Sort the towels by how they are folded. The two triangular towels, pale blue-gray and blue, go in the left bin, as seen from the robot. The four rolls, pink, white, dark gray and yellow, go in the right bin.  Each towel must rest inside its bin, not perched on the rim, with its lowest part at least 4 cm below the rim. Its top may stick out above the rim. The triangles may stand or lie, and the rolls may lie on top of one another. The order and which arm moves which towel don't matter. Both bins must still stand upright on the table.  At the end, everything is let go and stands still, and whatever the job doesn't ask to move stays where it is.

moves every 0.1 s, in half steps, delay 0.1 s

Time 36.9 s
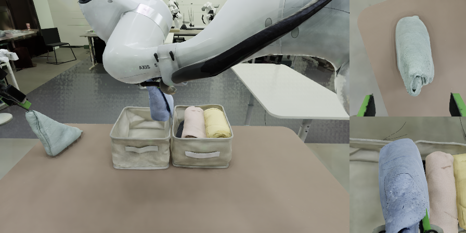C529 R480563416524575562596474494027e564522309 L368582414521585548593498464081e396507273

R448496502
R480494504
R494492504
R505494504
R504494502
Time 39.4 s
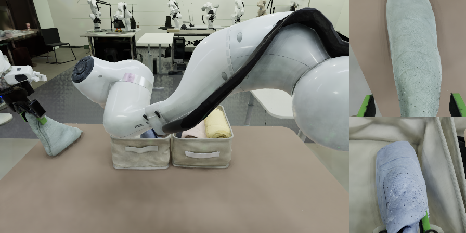C529 R472600416526574562596473491027e557529316 L371604421514596524593495463081e389507293

R503530499
R499518502 L500494500
R499508502
hold
hold
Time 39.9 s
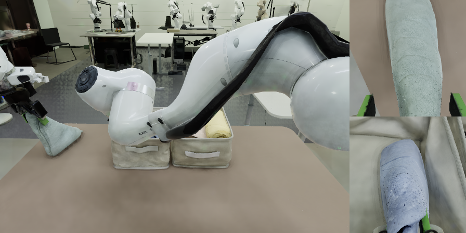C529 R473605416526573563596474491027e557529316 L371605421514596522593495464081e389508295

hold
hold
R500502500500500500540 L500500500500500500460
R500502500500500500540 L500500500500500500460
R502502501500500500540 L500500500500500500460
R500500500499500502540 L500500500500500500460
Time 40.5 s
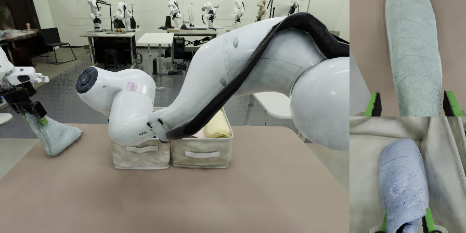C529 R473605416526573563596474491039e557530316 L371604421514596522593495464065e389508295

R498496499499500502540 L500500500500500500460
R498496499500500500534 L500500500500500500460
R496480489500500500525 L498500499500500500460
R491462478500500500516 L500500500500500500466
R484424455500500500508 L500484500502500501470
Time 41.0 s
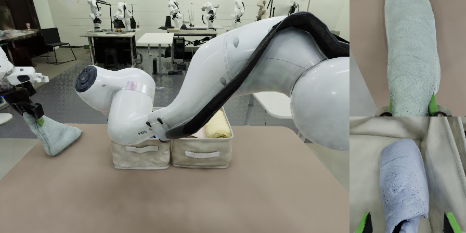C529 R472603415526573563596474491082e558529315 L371604421514596522593495464030e389508295

R481404442 L500468500502500501470
R495390431497498501500 L505432498505498498470
R511390430496498503500 L510410498506498496490
R560410440497494507500 L531392495512498494490
R592434446497490512500 L551388491512496494490
